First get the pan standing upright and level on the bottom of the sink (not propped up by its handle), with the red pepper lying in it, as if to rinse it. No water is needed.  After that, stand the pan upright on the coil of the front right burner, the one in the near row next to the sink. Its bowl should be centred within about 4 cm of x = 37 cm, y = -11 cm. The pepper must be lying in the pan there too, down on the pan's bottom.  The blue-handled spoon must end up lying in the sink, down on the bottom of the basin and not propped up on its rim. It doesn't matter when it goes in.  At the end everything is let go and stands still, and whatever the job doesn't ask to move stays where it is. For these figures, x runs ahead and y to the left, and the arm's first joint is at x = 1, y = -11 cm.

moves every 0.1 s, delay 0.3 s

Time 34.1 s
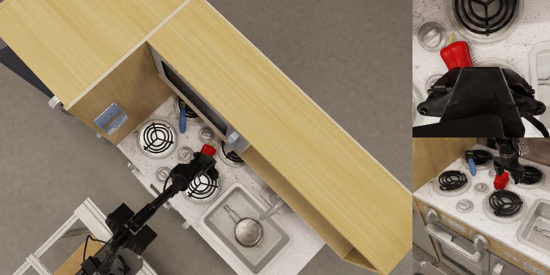C579 R504790282525594523434499576050

R495511510498490502500
R498513503498497501500
R500514502
R501514502
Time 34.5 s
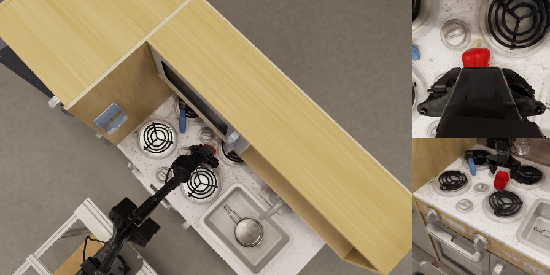C579 R502793289518595526418499557050

R500511501
R501508502
R501508502
R501509501
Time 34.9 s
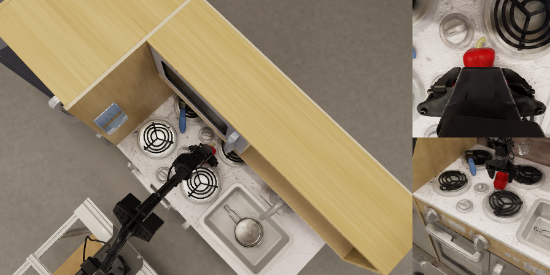C579 R501798290515596524417499556050

R501508501
R501508501
R501506501
R500504501500500500460
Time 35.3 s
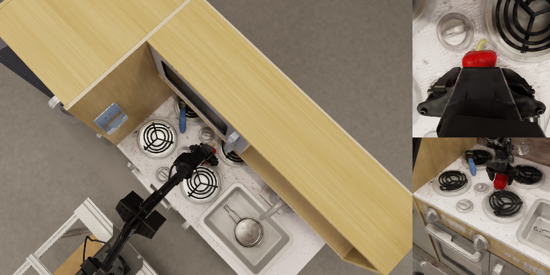C579 R502801291515596524417499556050

R500502500500500500460
R500500500500499500460
R500500500500500500460
R500500500500500500460
